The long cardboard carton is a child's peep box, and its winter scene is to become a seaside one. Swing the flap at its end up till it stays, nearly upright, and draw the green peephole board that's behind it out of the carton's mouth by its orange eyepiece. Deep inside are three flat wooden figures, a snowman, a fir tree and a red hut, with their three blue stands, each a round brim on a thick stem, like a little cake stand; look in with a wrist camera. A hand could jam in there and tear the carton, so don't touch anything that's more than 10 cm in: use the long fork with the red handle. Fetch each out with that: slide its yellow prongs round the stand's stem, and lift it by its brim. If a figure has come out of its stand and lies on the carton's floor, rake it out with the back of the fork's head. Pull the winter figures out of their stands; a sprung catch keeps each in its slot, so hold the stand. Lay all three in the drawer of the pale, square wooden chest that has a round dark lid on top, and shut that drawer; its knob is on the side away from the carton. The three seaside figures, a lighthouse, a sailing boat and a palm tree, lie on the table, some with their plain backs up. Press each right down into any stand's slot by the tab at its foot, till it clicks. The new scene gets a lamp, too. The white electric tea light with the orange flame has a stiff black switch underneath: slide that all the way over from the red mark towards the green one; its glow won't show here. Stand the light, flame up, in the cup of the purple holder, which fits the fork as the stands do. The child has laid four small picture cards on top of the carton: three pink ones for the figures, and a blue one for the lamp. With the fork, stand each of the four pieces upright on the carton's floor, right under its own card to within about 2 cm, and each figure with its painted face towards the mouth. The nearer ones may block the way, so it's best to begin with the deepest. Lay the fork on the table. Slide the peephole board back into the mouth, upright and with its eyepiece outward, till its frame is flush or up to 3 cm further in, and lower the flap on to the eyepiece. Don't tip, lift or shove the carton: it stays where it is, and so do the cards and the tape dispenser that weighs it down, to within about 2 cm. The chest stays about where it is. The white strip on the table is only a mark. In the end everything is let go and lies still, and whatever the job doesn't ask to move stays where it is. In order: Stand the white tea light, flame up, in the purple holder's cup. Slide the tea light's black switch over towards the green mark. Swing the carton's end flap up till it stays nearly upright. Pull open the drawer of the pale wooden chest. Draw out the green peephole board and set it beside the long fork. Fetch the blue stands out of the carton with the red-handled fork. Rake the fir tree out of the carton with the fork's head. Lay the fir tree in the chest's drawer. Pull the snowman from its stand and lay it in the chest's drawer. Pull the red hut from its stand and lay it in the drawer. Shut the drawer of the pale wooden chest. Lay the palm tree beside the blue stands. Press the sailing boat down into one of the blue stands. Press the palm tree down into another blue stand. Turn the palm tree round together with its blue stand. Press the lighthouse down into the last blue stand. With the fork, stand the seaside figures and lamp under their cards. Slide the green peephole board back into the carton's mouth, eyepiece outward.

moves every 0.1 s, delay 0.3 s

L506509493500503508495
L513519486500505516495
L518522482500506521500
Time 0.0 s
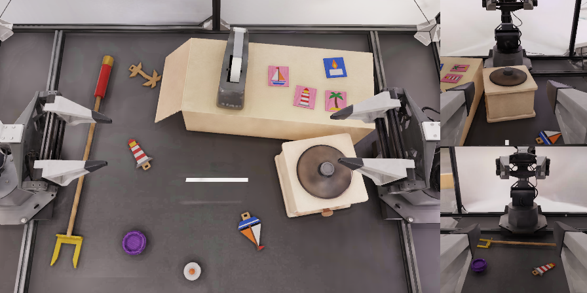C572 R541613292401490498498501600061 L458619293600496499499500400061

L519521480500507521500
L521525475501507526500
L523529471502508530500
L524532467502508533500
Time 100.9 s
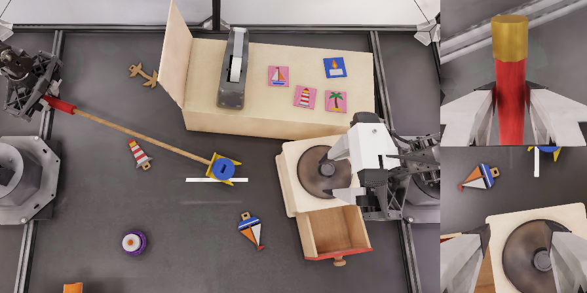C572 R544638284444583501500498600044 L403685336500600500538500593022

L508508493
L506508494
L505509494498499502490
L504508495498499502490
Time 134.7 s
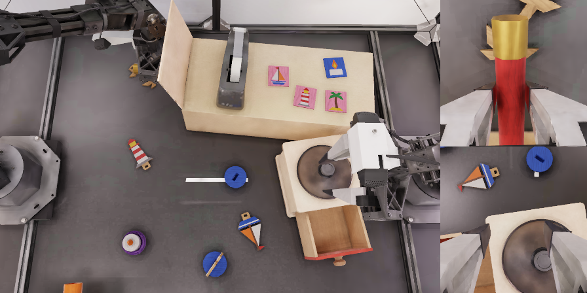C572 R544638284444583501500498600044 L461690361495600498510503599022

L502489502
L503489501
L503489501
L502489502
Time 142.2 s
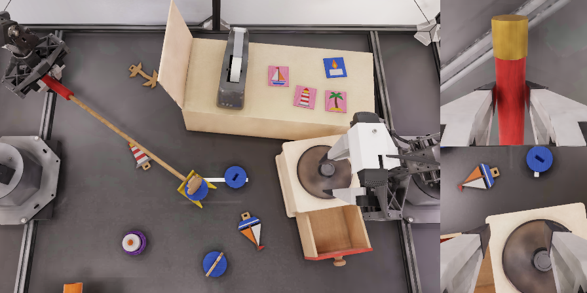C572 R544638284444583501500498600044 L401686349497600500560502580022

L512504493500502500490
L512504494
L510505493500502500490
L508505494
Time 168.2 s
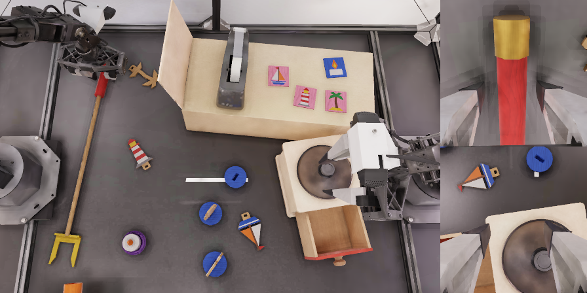C572 R544638284444583501500498600044 L425698362499600503599502488043

L500484494
L499470487
L512461481506496494517
L524462477510493490517
L540477476513491483510
L549489479515489479500
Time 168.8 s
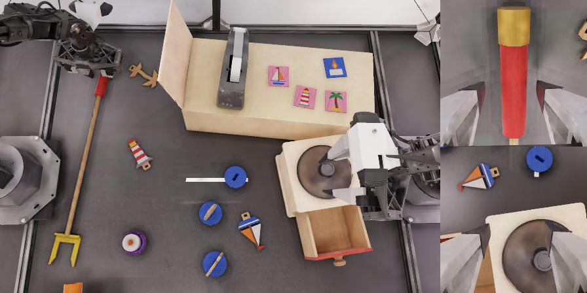C572 R544638284444583501500498600044 L425692360499600504599501489047

L553500481514490475500
L553505480513492473500
L550505481510493471500
L547504481508495470500
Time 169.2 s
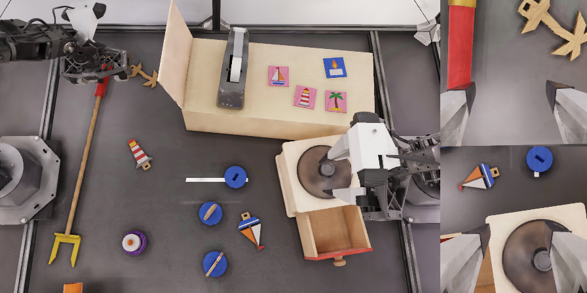C572 R544638284444583501500498600044 L438685353517596521598482502060

L544503482505497469500
L541500483503498467500
L538498484502502467500
L536496484500504467500
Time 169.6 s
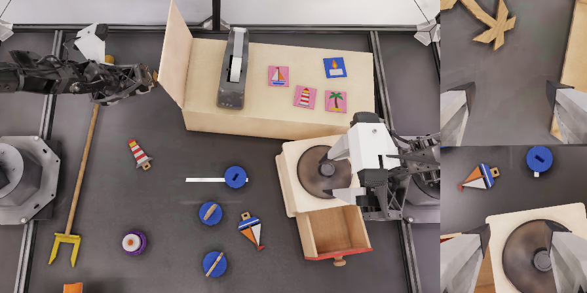C572 R544638284444583501500498600044 L454686349543584534588452507060

L533498484496506468500
L531499483494509468500
L518501488495507480500
L506500494498504491500
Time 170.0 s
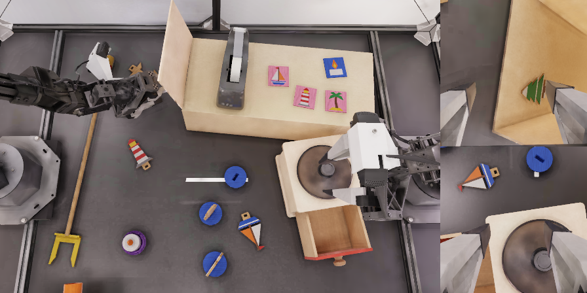C572 R544638284444583501500498600044 L471686344575556536557418510060

L501499498
hold
hold
hold
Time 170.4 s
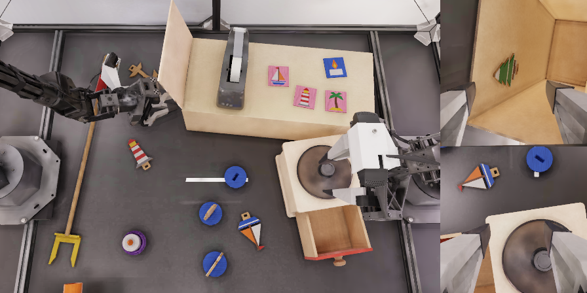C572 R544638284444583501500498600044 L477686341587540528539409511060

L490500502503497510486
L478501504506494522486
L469499504506495529491
L465502501504498532500
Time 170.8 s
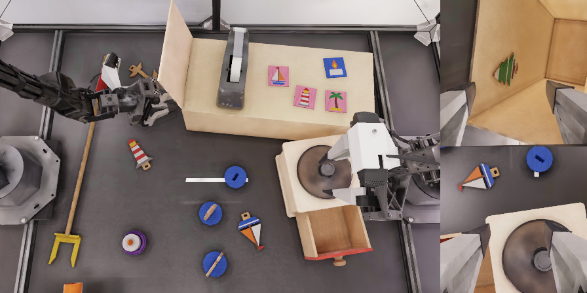C572 R544638284444583501500498600044 L477686340587540528538408511060

L460503504502500533500
L461500506501502533500
L457494510498505534500
L451490514495506535500
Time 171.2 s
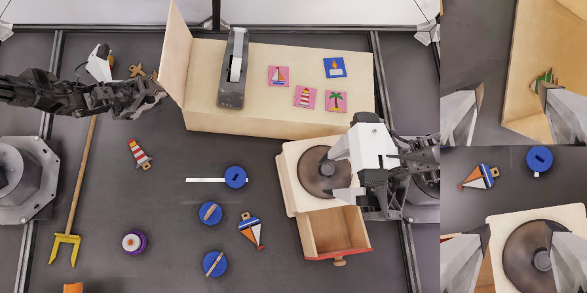C572 R544638284444583501500498600044 L466687343567566536568427507046

L446485514489507533500
L443483513486508532500
L442481511481511528500
L443480510477512526500
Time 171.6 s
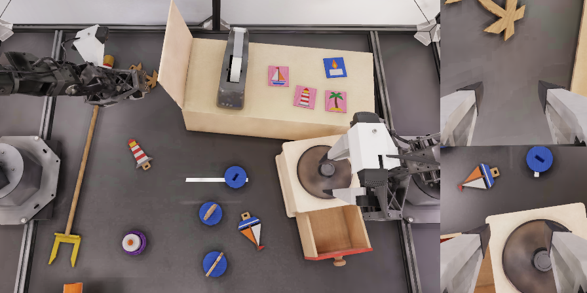C572 R544638284444583501500498600044 L449686347535589530593463501046

L457502512481509518500
L472525515486506511500
L488524510493503505500
L496511506497501502500
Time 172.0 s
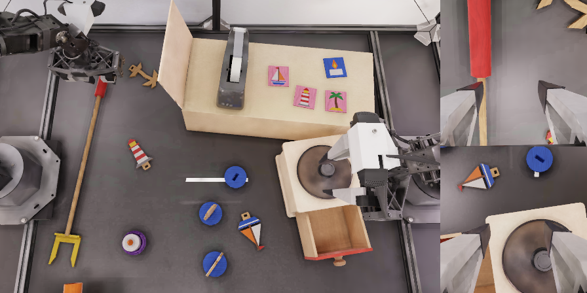C572 R544638284444583501500498600044 L429681351505600506600496491046

L501501503
L501499502
L501498502
L501498502
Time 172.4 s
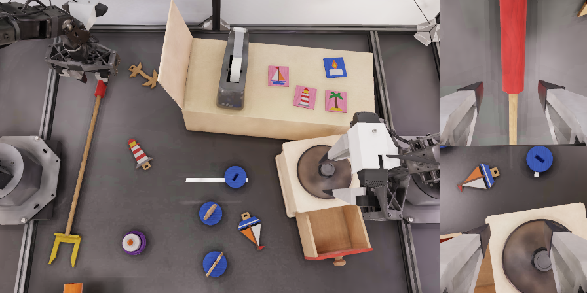C572 R544638284444583501500498600044 L424687354498600497599502488046

hold
hold
hold
L501507505
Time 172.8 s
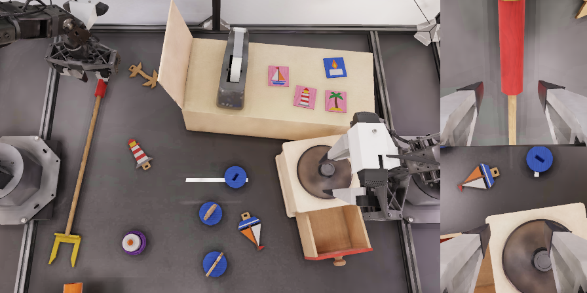C572 R544638284444583501500498600044 L424687354498600497599502488046

L501514510
L501512510
L501511509
L501510508
L501509506
L500508505
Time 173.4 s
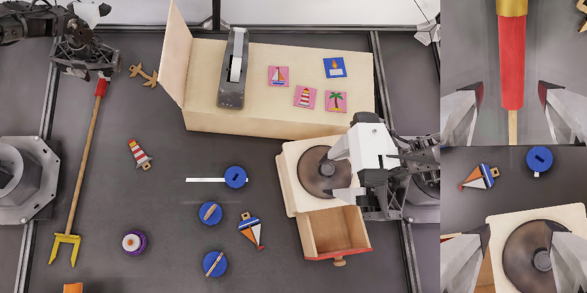C572 R544638284444583501500498600044 L424691356498600496599502488046

L500507504
L501507505
L501507504
L501507504
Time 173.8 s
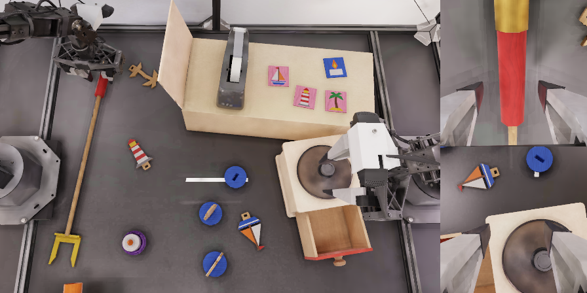C572 R544638284444583501500498600044 L424694358498600496599502488046

L500507504
L500504503
L500502502
hold
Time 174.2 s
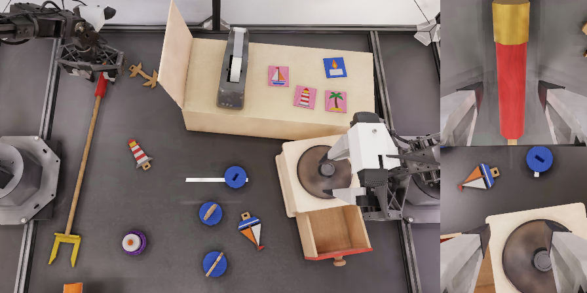C572 R544638284444583501500498600044 L425697359498600496599502488046

hold
hold
L500499501501500499460
L500500500500500499460
L500500500500500500467
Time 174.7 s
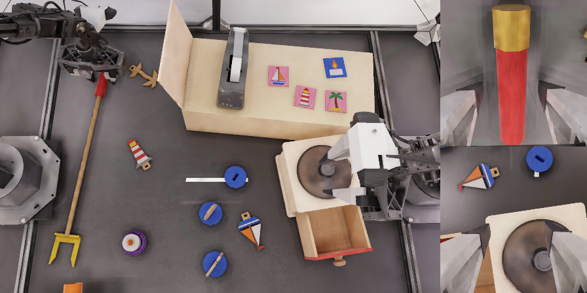C572 R544638284444583501500498600044 L425698360498600496599502488046

L499500498500500500479
L500500499500500500479
L500500499500499500479
hold
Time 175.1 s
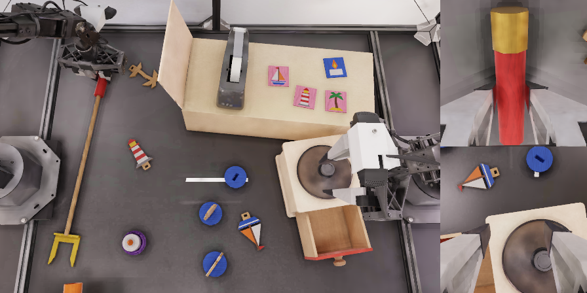C572 R544638284444583501500498600044 L425698360498600497599501487022

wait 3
L497489494
L495479490
L480480488500494500490
L468488487500489500490
L458494488500485500490
L470497491500490500490
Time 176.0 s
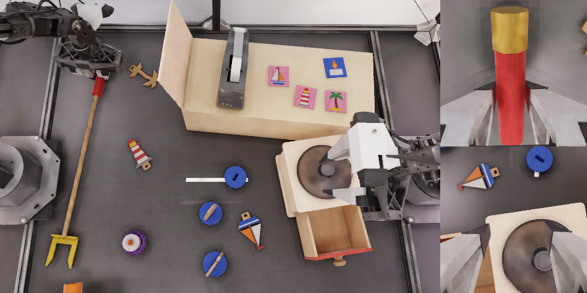C572 R544638284444583501500498600044 L424694359498600497599501488022

L471495494501490500490
L467493494501488500490
L460491495500485500490
L458489496500483500490
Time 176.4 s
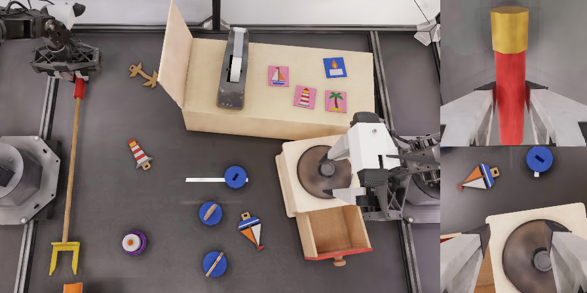C572 R544638284444583501500498600044 L412692356499600497600501502022

L459487496500483501490
L464488496500485500490
L464487497500484500490
L463485497500483500490
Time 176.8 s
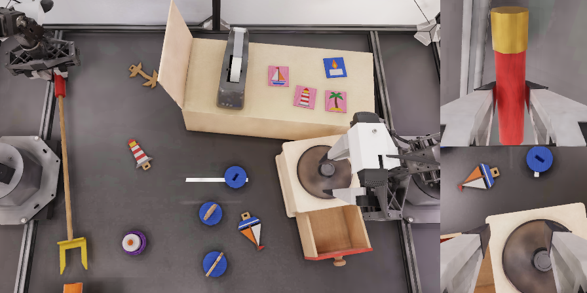C572 R544638284444583501500498600044 L399689356499600498598501520022

L469487497499485500490
L468486499500484500490
L467485502500482500490
L473486504501485501490
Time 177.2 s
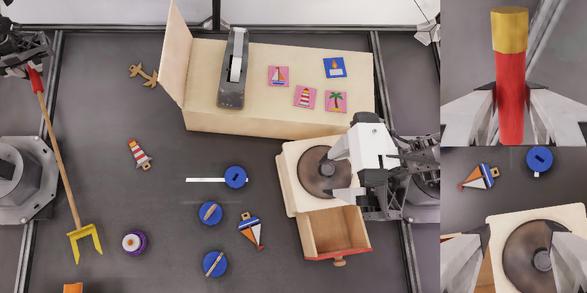C572 R544638284444583501500498600044 L388684356500600499593501536022

L471487504501484501490
L467487505501481501490
L461489505502477501490
L461491504501476501490
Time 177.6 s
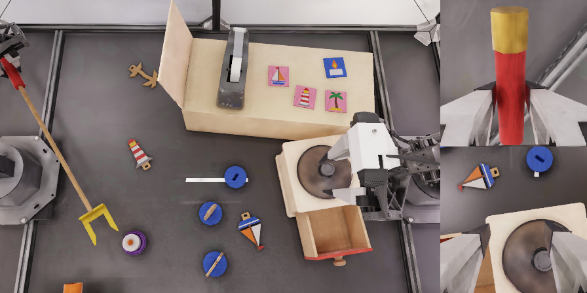C572 R544638284444583501500498600044 L376680355499600498583502556022

L464496502501477501490
L465500502500477501490
L467505501500477501490
L469507501501478501490
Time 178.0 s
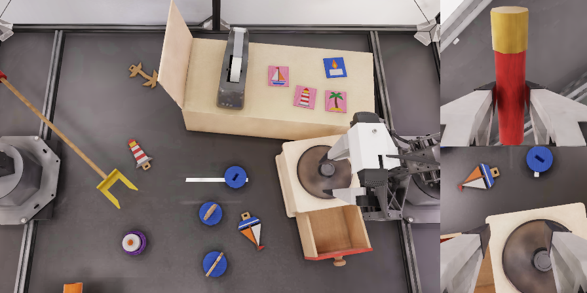C572 R544638284444583501500498600044 L364677357498600500565501576022

L479505500501486501490
L482505499500488501490
L483505499500488500490
L483505499500487500490
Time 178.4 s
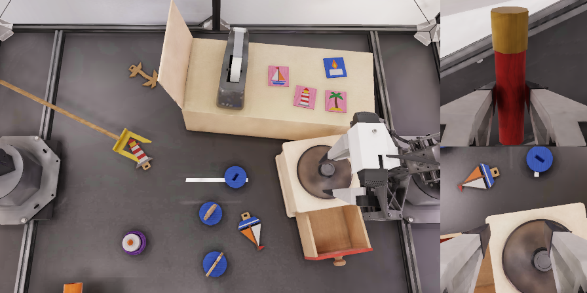C572 R544638284444583501500498600044 L354678356498600499542502591022

L487504499500490501490
L489502499500492501490
L491501499500492501490
L490500498500492500490
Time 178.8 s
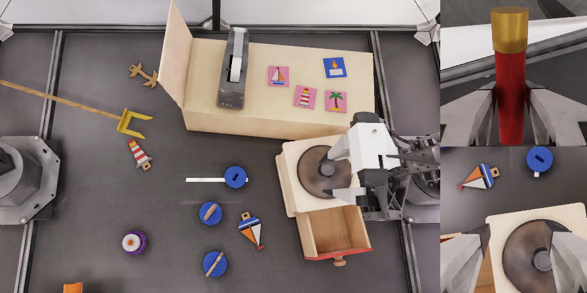C572 R544638284444583501500498600044 L348680355497600499528502596022

L490500498500492500490
L490500498500492500490
L492500499501492501490
L495500500500495501490
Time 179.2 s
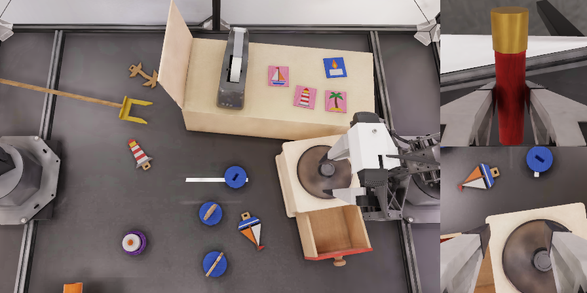C572 R544638284444583501500498600044 L346681355497600499520502598022

L497500500
hold
hold
hold
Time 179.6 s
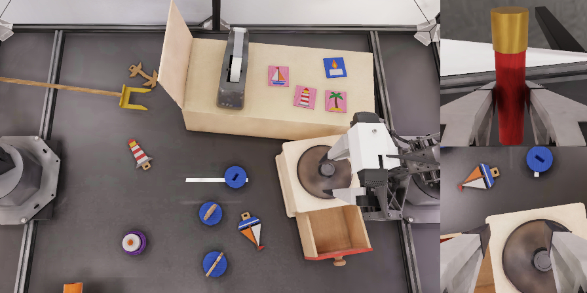C572 R544638284444583501500498600044 L344681354496600499511502599022

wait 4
L513500499
L527499498
L540500497
L544500496501503500490
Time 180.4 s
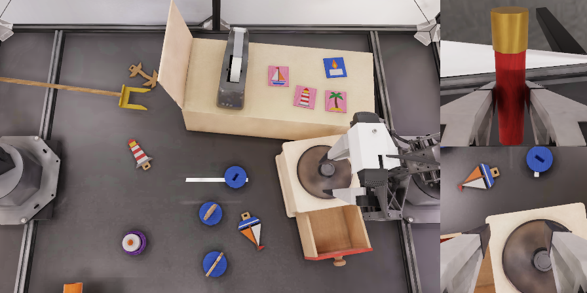C572 R544638284444583501500498600044 L343681354496600498510502599022

L544501493
L543501493
L543501493
L543502492
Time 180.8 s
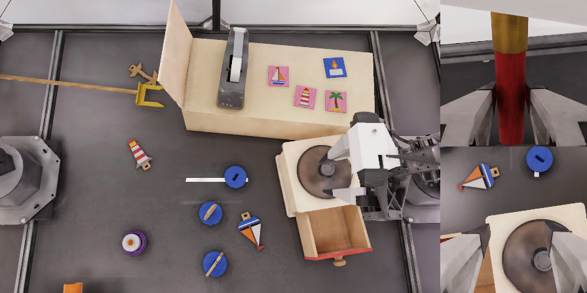C572 R544638284444583501500498600044 L355681354495600499509502600022

L543502492
L543503491
L543503491
L543503490
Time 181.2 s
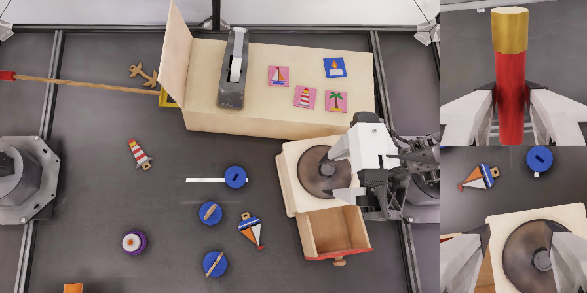C572 R544638284444583501500498600044 L368680353495600500509500600022

L544503489498503500490
L543503489498502500490
L543503488498502500490
L542504489
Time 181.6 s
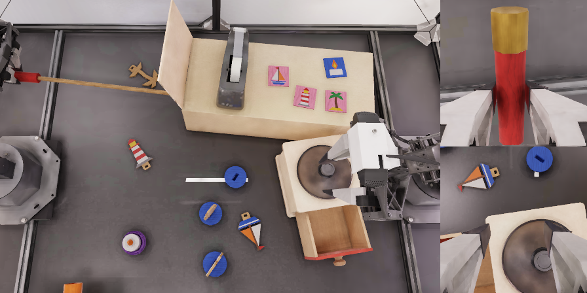C572 R544638284444583501500498600044 L383680351495600500509500600022

L543504490498503500490
L542504490
L543502492
L541501493
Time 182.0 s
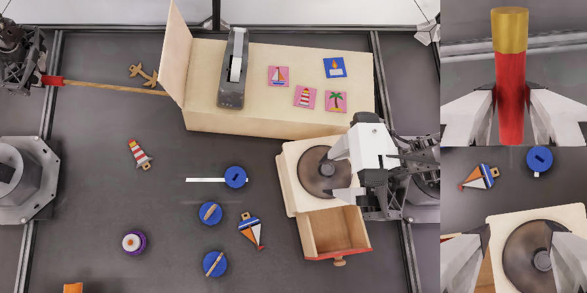C572 R544638284444583501500498600044 L398681349495600500509501600022

L529502494
L523504495
L520506496
L517505496
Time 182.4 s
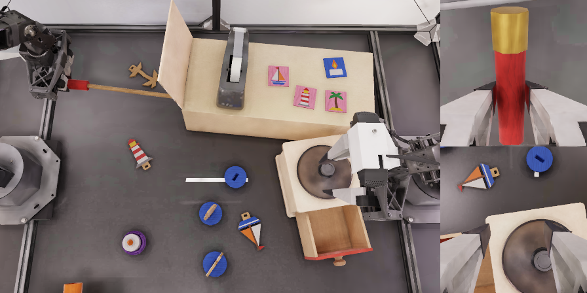C572 R544638284444583501500498600044 L411681347495600499510501599022

L514508496
L511509496
L509508497
L506508497
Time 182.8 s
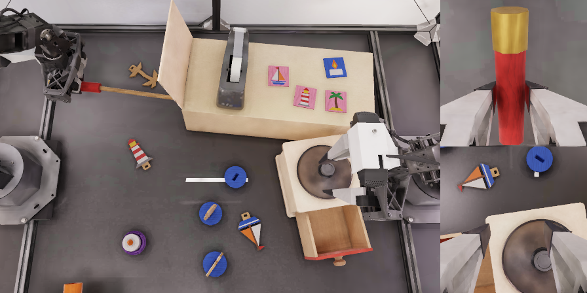C572 R544638284444583501500498600044 L417682346495600499511502599022

L504508497
L502508497
L502509496500501501490
L500511495
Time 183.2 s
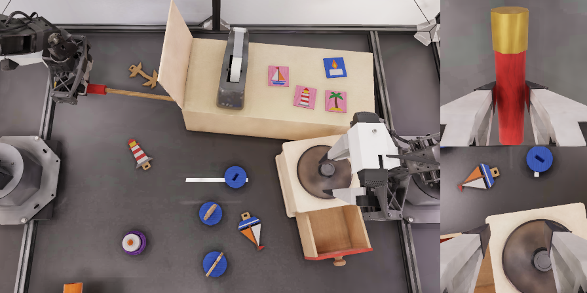C572 R544638284444583501500498600044 L419685346495600499511501599022

L500511494
L499509493
L499507492
L499505492
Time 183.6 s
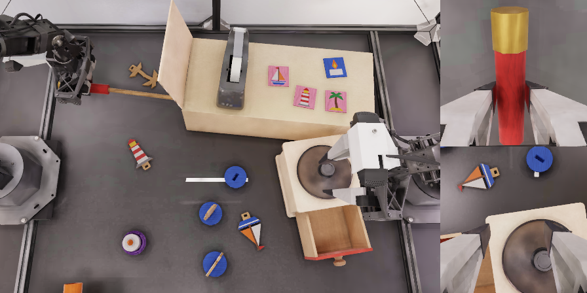C572 R544638284444583501500498600044 L420687347495600501510500599022

L498505492498501502490
L498504493
L498503493
L498504492
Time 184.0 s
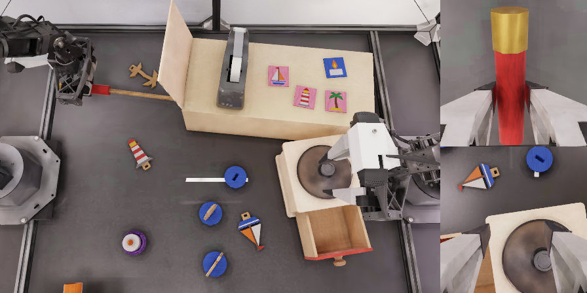C572 R544638284444583501500498600044 L421688347495600501510500599022

L499503493
L499503493
L498503494
L498503493
L499503493
L498503493
L499503493
L498504493
L498504493
L498503493
L498503493
L498503494
L498504493
L498503494
L498503494
L499503493
L499503494
L498503493
L494503493
L489503494498502502490
L485502494498501502490
L482501495
L482501495
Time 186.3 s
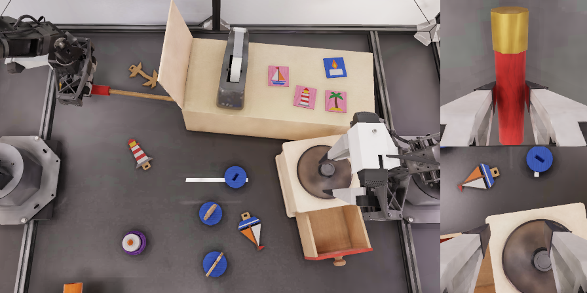C572 R544638284444583501500498600044 L420688347494600501510500599022

L482501495499501502490
L480501496
L477502494499501503490
L476502495499501503490
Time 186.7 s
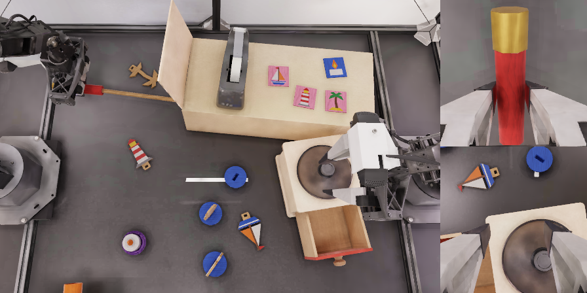C572 R544638284444583501500498600044 L416688347493600500510500599022

L476503494498501502490
L476503495
L476503494
L477503495499501502490
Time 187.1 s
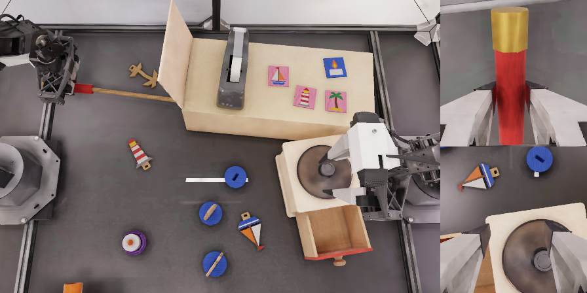C572 R544638284444583501500498600044 L410687348492600501510500600022

L477503495
L477503495
L476502495
L477503494
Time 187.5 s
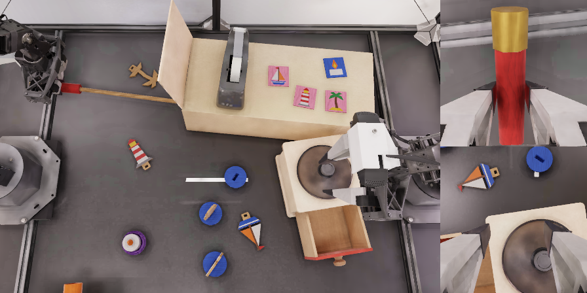C572 R544638284444583501500498600044 L403687348491600500510501600022

L479503494499501502490
L480504494
L480506493
L480506493
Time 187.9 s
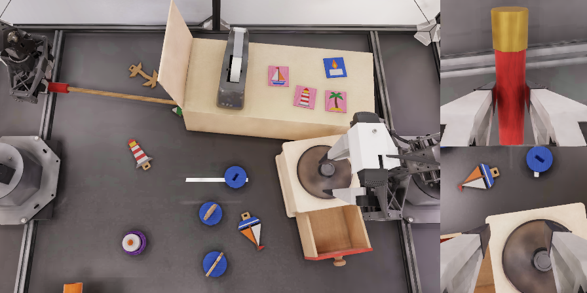C572 R544638284444583501500498600044 L394687349490599500510501599022

L481506493
L481506493
L480505494
L480505494
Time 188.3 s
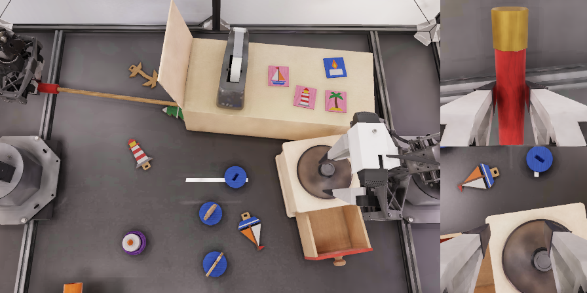C572 R544638284444583501500498600044 L388688349489599501510501599022

L479504494
L479503495
L479503495499501501490
L480503495
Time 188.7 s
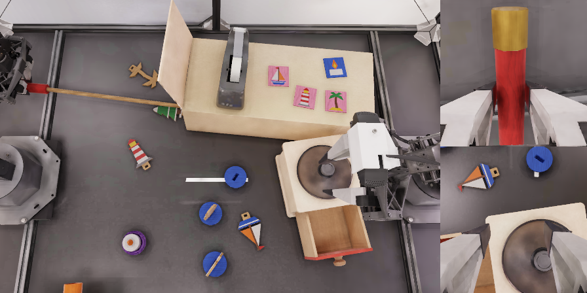C572 R544638284444583501500498600044 L381689349489599501510501599022

L480504496498501502490
L480504496
L480503498
L479502500
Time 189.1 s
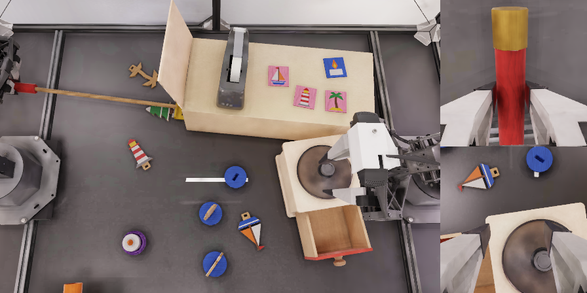C572 R544638284444583501500498600044 L374689349488599501510501599022

L479501501
L480501501500501501490
L481502501
L480502502
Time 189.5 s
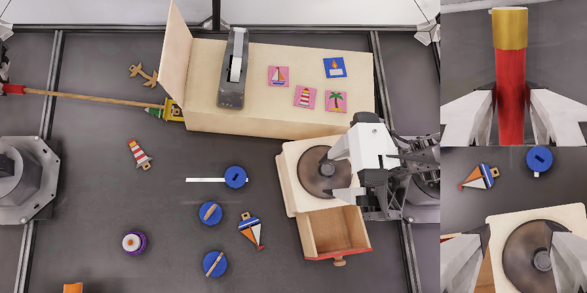C572 R544638284444583501500498600044 L368690349487599499510502599022

L480502501500501501490
L488495500
L497489499
L497485500
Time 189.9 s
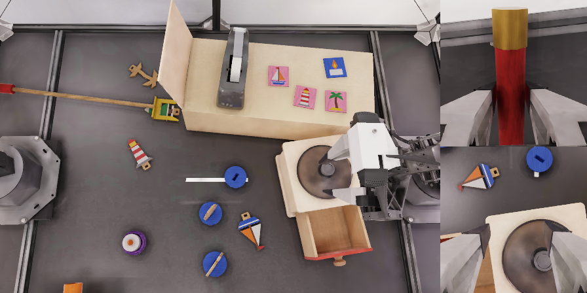C572 R544638284444583501500498600044 L360690350486599500510502599022

L492484502
L488489501
L488493501
L490496501
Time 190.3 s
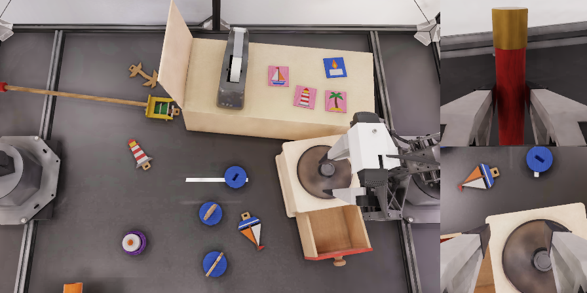C572 R544638284444583501500498600044 L357687350486599500511502599022

L492497501
L492498501
L493499500
L493500501
